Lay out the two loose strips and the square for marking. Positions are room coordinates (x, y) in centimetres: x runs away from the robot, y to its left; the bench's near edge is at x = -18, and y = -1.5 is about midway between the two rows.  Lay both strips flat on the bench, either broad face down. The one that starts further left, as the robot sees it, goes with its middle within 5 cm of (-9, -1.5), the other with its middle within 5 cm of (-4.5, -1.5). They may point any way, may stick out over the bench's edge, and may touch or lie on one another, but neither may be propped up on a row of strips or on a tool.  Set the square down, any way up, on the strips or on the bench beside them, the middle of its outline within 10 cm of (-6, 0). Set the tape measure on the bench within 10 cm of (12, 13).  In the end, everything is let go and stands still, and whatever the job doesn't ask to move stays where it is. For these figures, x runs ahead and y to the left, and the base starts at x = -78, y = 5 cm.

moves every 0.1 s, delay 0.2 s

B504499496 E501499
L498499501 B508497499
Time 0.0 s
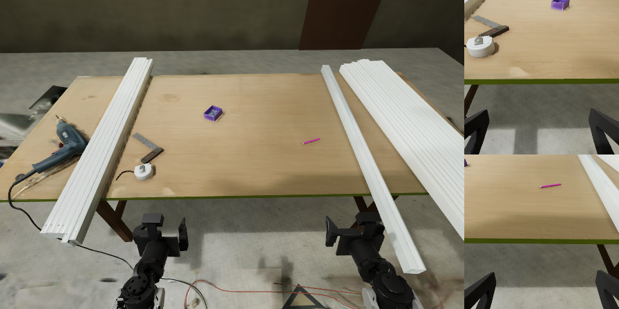C547 R577650328500534594600497501089e572642168 L452653327501535593600500499089e458642168 E500549

L498499501 B513495500
L498499501 B516494500
L499499500 B517492500
B517492500
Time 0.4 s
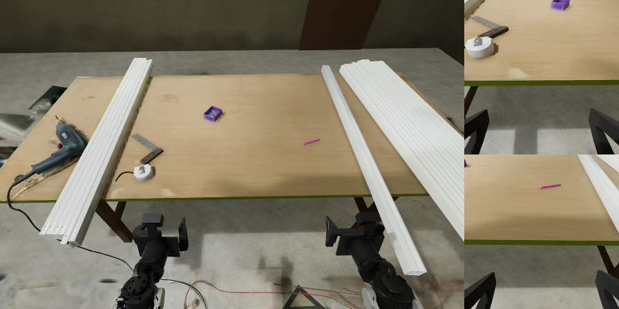C547 R577650328500534594600497501089e572642169 L452653328501535593600500499089e458642168 E500549

B517492500
B517492500
B517492500
B517492500
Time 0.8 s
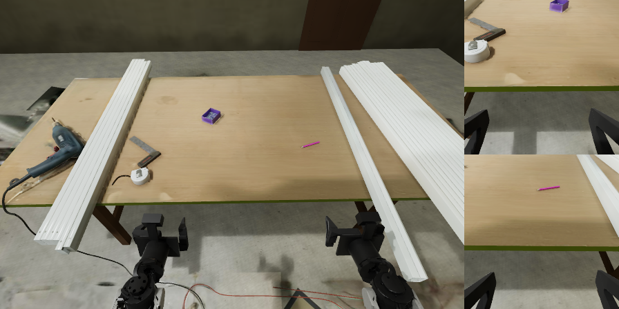C548 R578648330499534594600497502089e575641171 L453651329500535594600500500089e461641169 E500549

B517492500
B518492500
B518492500
B518492500
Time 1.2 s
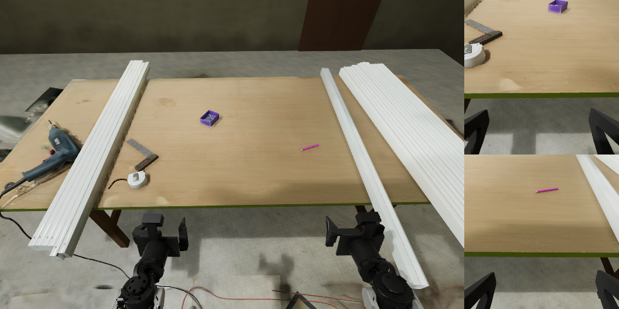C548 R580654325501534594600497500089e574646166 L455656325501535593600500499089e461646166 E500549

B517492500
B517492500
B513494500
B508496500
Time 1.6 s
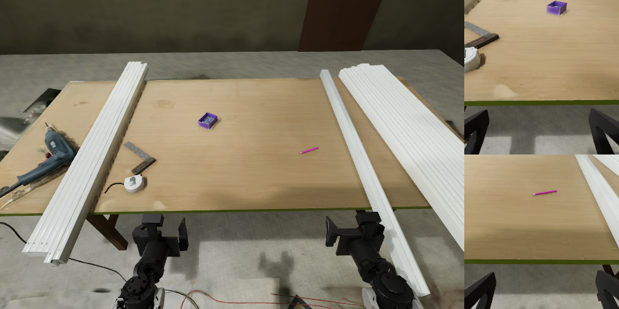C548 R578651329500534594600497501089e573643170 L453653328501535593600500499089e460643169 E500549

B505497500
hold
hold
hold
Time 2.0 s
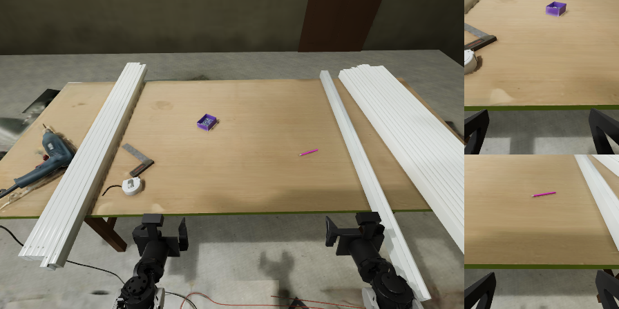C549 R578652326500534594600497501089e574644167 L454654325501535593600500499089e460644166 E500549

hold
L496499503499500500500
L492499506498499500500
L483498514496498500500
L476496522495497500500
L466496531493497500500
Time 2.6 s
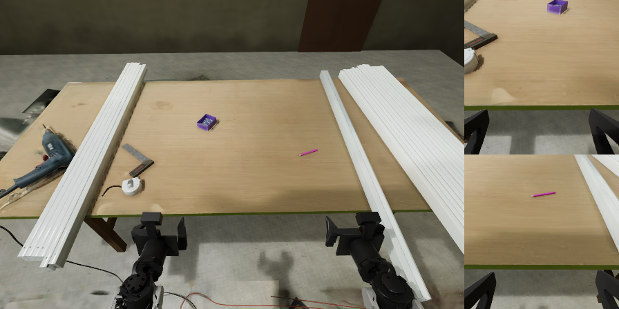C549 R578652326500534594600497501089e574644167 L452655326500538593600500500089e460645169 E500549

L461497536491496500500
L455498541490496500500
L455498543491496499500
L455501542491496499500
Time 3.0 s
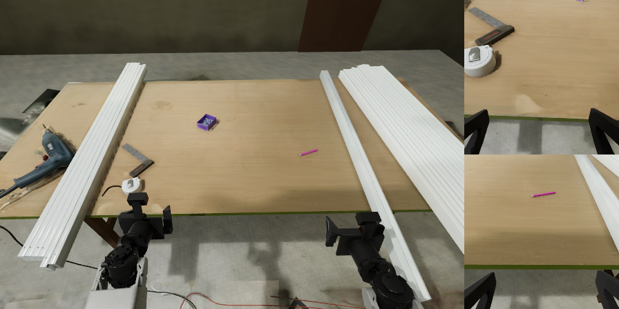C549 R578652326500534594600497501089e574644167 L439656337496550587600500505089e455650184 E500549

L455503541491495499500e469502557
L460504537492496499500e469498550
L461504533493497500500
L468504526495498500500
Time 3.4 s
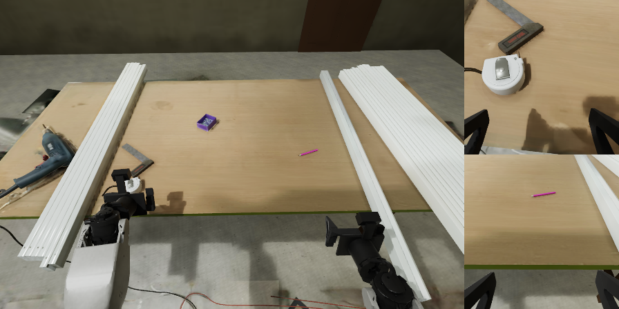C549 R578652326500534594600497501089e574644167 L422659351492561579599498511089e445652204 E500549

L471504522496499501500
L476503516497499502500
L485500512e478492511
L497501506e486495504
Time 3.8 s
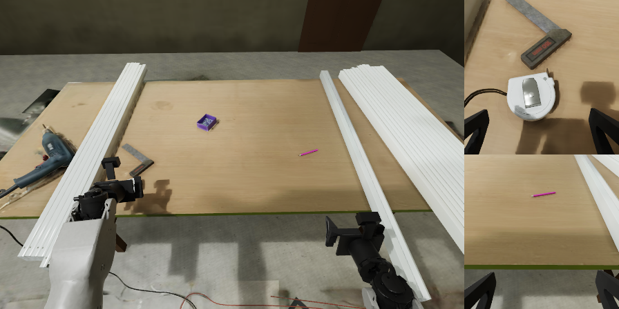C549 R578652326500534594600497501089e574644167 L410661361490567574599499514089e431649215 E500549

L499500502
L497499501
L498500501
hold
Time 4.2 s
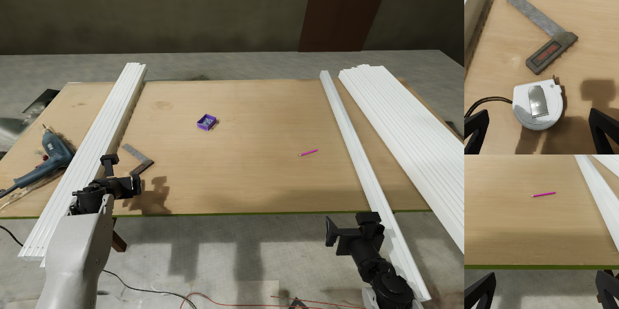C549 R578652326500534594600497501089e574644167 L409661363491567573599499513089e427647217 E500549

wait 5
L500501501
L499503503500499500500
L499509506500497500500
L499513508500497500500e497498505
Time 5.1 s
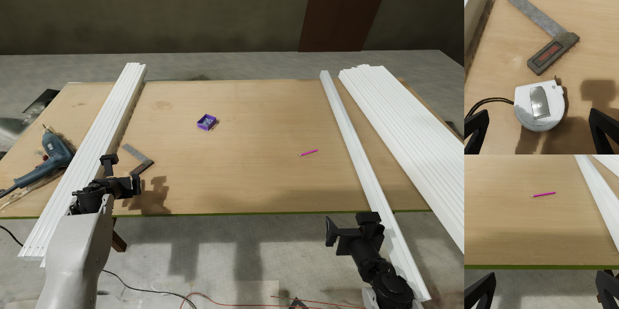C549 R578652326500534594600497501089e574644167 L408662363490567573599500514089e427647218 E500549

L502519509500498499500e494497505
L501522508499499499500
L495519506
L498516506
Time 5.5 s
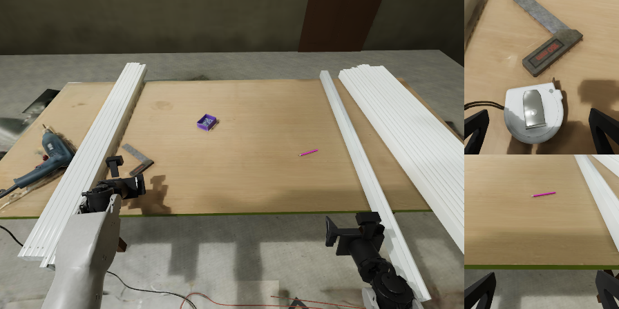C549 R578652326500534594600497501089e574644167 L409668366488567573599499517089e427647219 E500549

L500511504e489496501
L502508502e486495499
L499503500500500501460
L494500499500499501460
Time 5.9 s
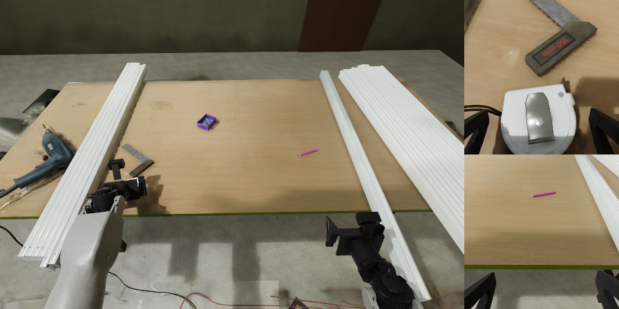C549 R578652326500534594600497501089e574644167 L409674368488568573598498518089e426647221 E500549

L499500499500500500460
L500501499500500500460e493497499
L500501499500500500460e494497499
L499500499500500500460
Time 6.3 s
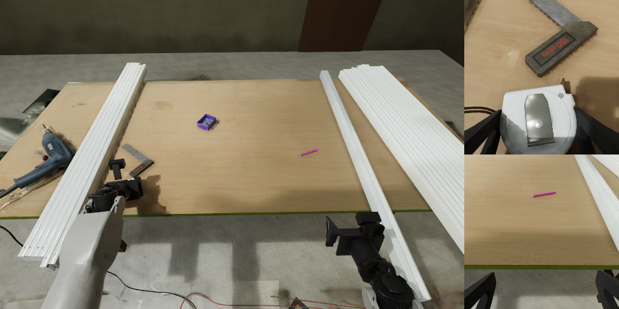C549 R578652326500534594600497501089e574644167 L408674368486567573598499519063e424646221 E500549

hold
hold
L501497500
L501494500
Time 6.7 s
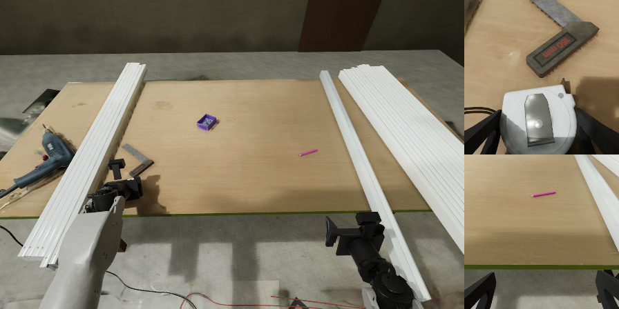C549 R578652326500534594600497501089e574644167 L407674368486567573598500519063e422645221 E500549

L505487503
L510479507e490495508
L520473515501501500490e492494515
L527468523502503500490
L533467531503502500490
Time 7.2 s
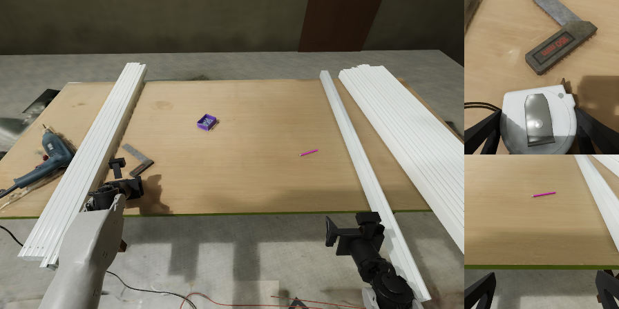C549 R578652326500534594600497501089e574644167 L410672368486569571598500520064e423645222 E500549

L543471536502502500490
L556481539501503499490e514496541
L559487541502503498490e514494542
L554490543502503499490
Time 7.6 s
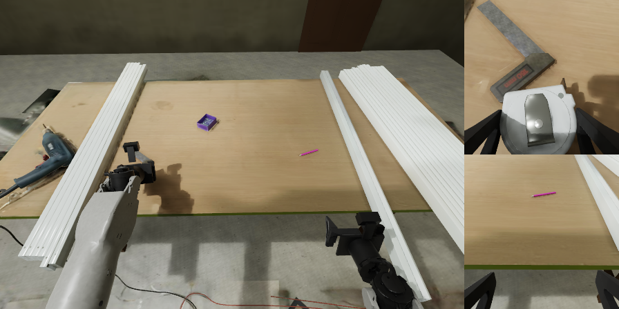C549 R578652326500534594600497501089e574644167 L423663378487569571599501517064e426645233 E500549

L546490544502501501490
L552493544502502500490
L560497543502504499490e524488543
L559500542502503499490e523486542
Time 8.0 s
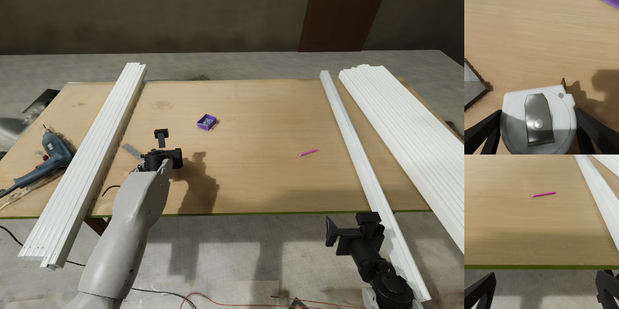C549 R578652326500534594600497501089e574644167 L443663393489569572599501514064e434643248 E500549

L553501541501502499490
L542502540
L544504537502501500490
L541507530
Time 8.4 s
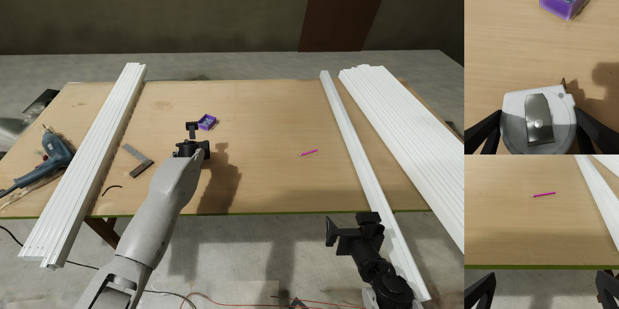C549 R578652326500534594600497501089e574644167 L465667407493569572600500510064e444638262 E500549

L536509524
L523508517
L516504513e508490514
L507501509e501493509
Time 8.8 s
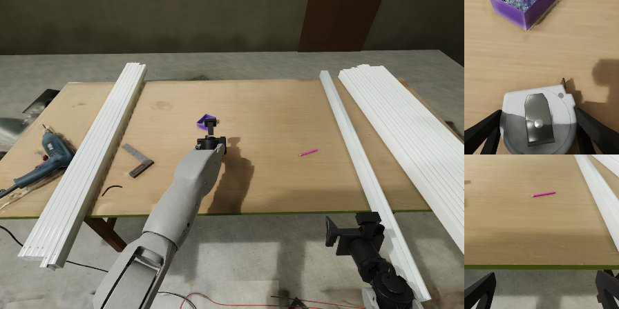C549 R578652326500534594600497501089e574644167 L480673417494568573600500508064e455634272 E500549

L502500506
L500499503500500500528
L500499502500500500528
L500498501500500500525
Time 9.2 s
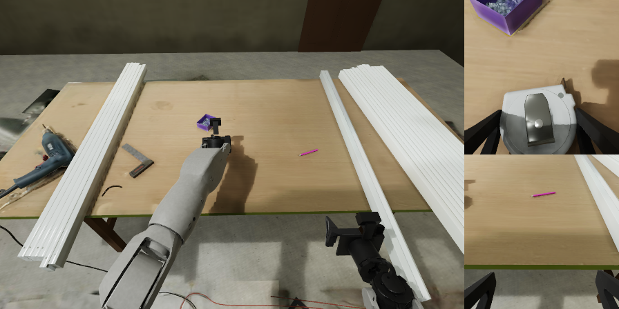C549 R578652326500534594600497501089e574644167 L483674420494567574600500508064e457632275 E500549

L500498501500500500507
L500498501
hold
hold
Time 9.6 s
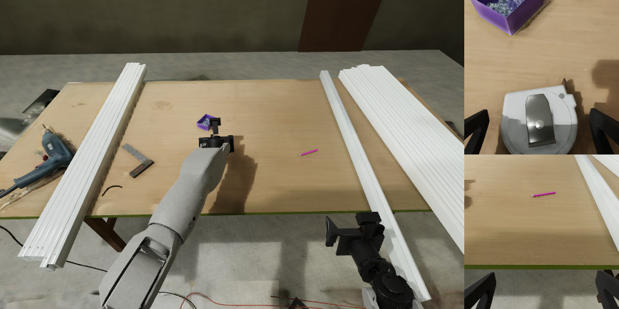C549 R578652326500534594600497501089e574644167 L483674420494567574600500508089e457631276 E500549

hold
R502499505 L500496500
R505499509498500500500 L500492500
R509497521496500500500 L499483500
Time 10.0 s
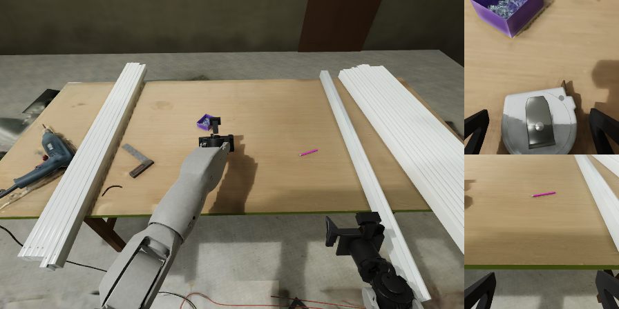C549 R578652326500534594600497501089e574644168 L483673420494567574600500508089e456631276 E500549

R514497529495501500500 L499474500
R520495542494501500500 L491468497500502500500
R523494550493501500500 L485467494499504500500
R528495558491501500500 L471471489498507500500
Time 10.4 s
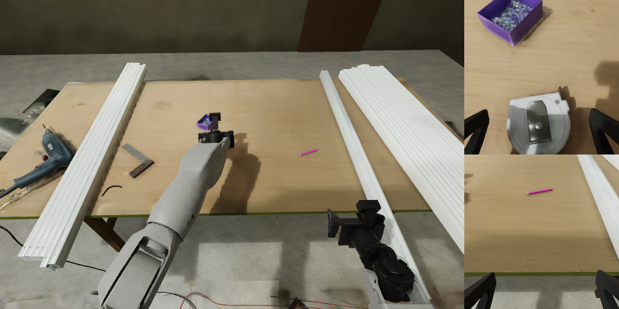C549 R582652334501540592600497501089e576648177 L483666420495568573600500507089e455631276 E500549

R530494563490501500500e523510580 L461477484497508500500e446496491
R530494564490501501492e524505582 L448490477495511501495e428491486
R532495565489501501492e526500583 L437498473495514503495e416483483
R534495566489502501492e526496583 L428505468493518503489e405474479
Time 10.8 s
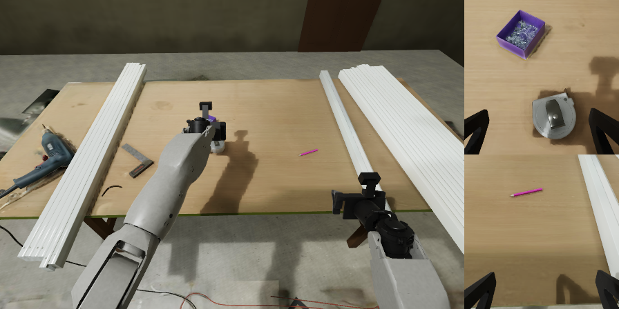C549 R590652350502550587600497500088e581652198 L475654417504569572600498497089e442630274 E500549

R534495566489502501500e560483579 L419510462492521503493e395462475
R536496569489502501494e587469579 L409513457491524504487e389449472
R540498571487501499495e599456581 L399515453490527504492e386437470
R550501579485502498493e597444591 L388514449489529505489e386428468
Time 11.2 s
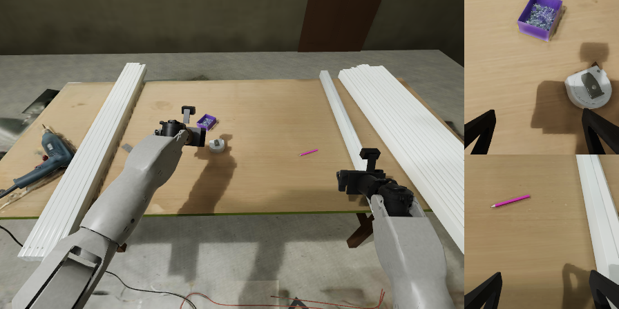C549 R597653367501559581600500499077e591651219 L461656410513573567598499483075e421625270 E500549

R558502588482503498500e590432602 L377515444489531505494e390422466
R566502596482504499495e578422611 L371516441488531506492e399422465
R574502603481505499500e563414618 L367517438488530506500e409424464
R579503604481506499500e550410620 L371517440488527507500e422432466
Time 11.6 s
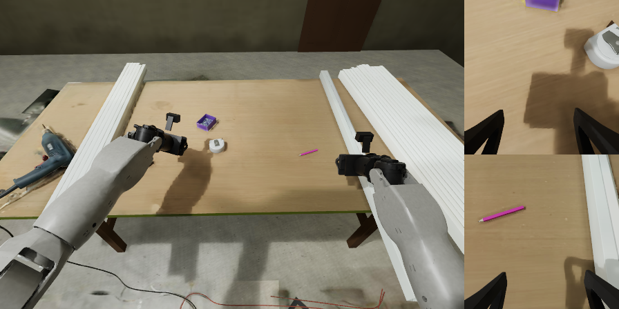C549 R600655383499566575600501501069e608643237 L447659403524576560593499464061e403615266 E500549

R583503607481506499500e537404623 L378515443489523507500e435440468
R584501603483507499500e528403618 L396510451491518506500e449452473
R585497599485507499500e519403614 L418506462493512505500e464464479
R582494589488507499500e515408602 L446501478496505503500e479478487
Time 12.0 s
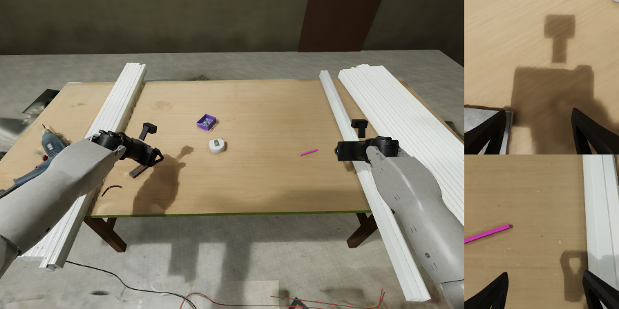C549 R605659398498573568600501502066e616633254 L425664392533581549583499444058e387603260 E500549

R580490579490508498500e512414591 L477497495
R574487566493508498500e510425576 L503498502
R567484553495507498500e509436561 L512499501
R560482541496507498500e508448547 L506501500
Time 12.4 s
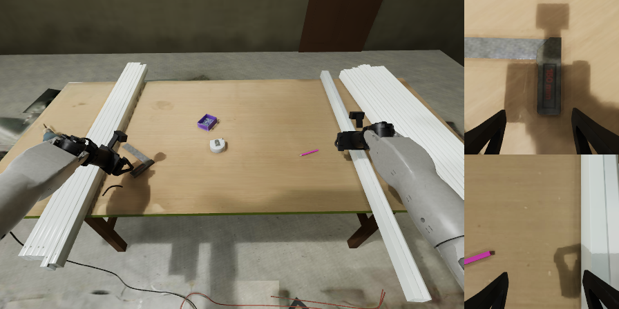C549 R610662411498579562600501502066e618622269 L403665384532585543580500440058e378594255 E500549

R550482530498506498500e506460534
R535483520500504499500e504473521
R518486510
R504495502
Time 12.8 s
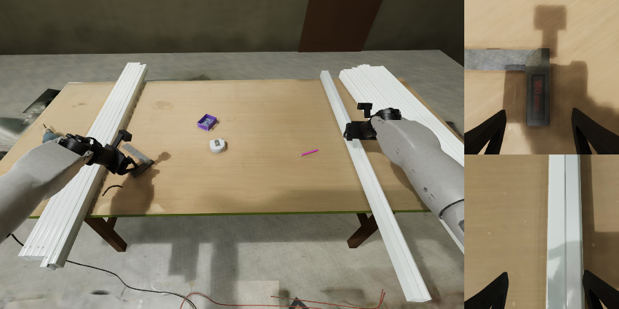C549 R623660422502581558600499498066e620611281 L407665385533584542579499439058e379595256 E500549

R499503498
R497505498
R498504499
R498502499
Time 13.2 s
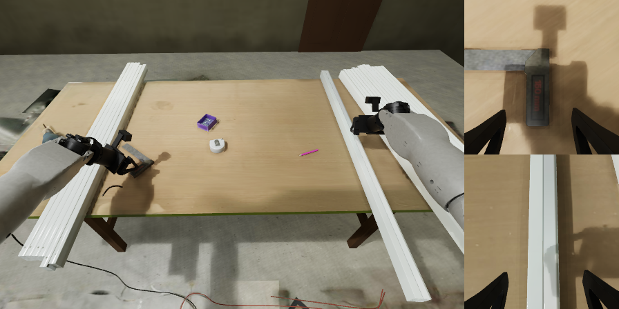C549 R628657423503581559600499496066e621608283 L407665385534584542579499439058e379595256 E500549

hold
hold
hold
hold
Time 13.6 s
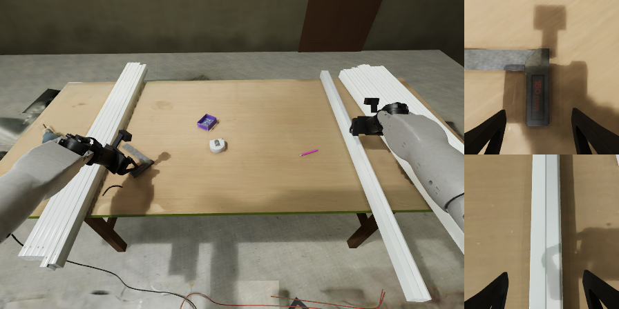C549 R627658423503581559600499496066e621608283 L407665385534584542579499439058e379595256 E500549

hold
R501502500
R500504500
R500509501
R499515500
R499522500
R499524501e497498504
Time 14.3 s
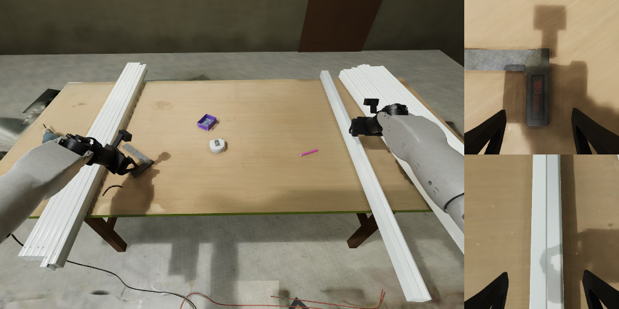C549 R627659423502580559600500496066e620608283 L407665385534584542579499439058e379595256 E500549

R500523500e497497504
R501516500
R504503504
R503502503
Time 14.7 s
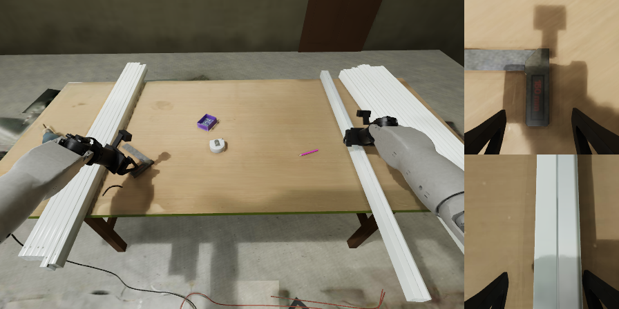C549 R625671422502582558600500497066e618609283 L407665385534584542579499439058e379595256 E500549

R502499503500500499460
R499498503500500500460
R498496503500500500460
R497496503501500500460
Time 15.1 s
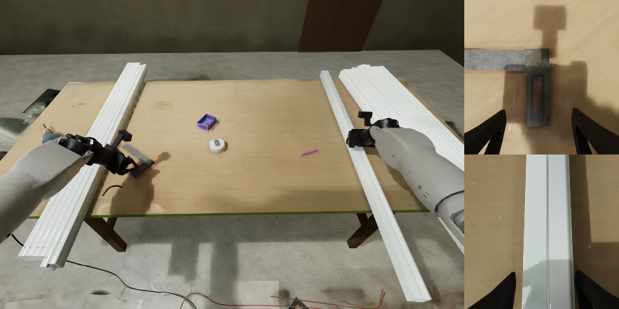C549 R627673422503581558600500496046e618609284 L407665385534584542579499439058e379595256 E500549

R498496503501500500460
R498497502500500500460e503496501
R499498501
R500496502
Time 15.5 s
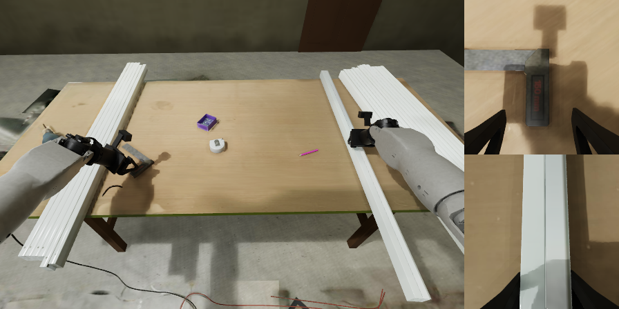C549 R627673422503581558600499496040e618609284 L407665385534584542579499439058e379595256 E500549

R501498501
hold
hold
R500496500
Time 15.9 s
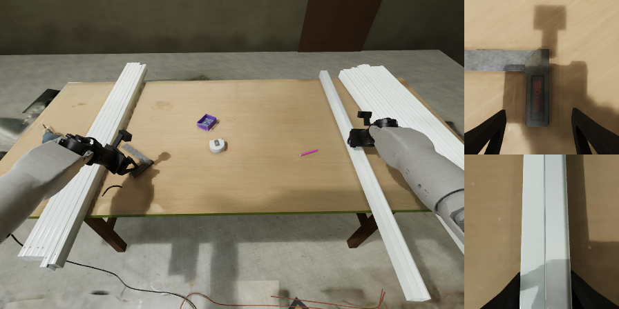C549 R627673422503582558600499496040e618608284 L407665385534584542579499439058e379595256 E500549

R499493500
R493488498
R491482497
R482477493501501501490
R476474491502502500490
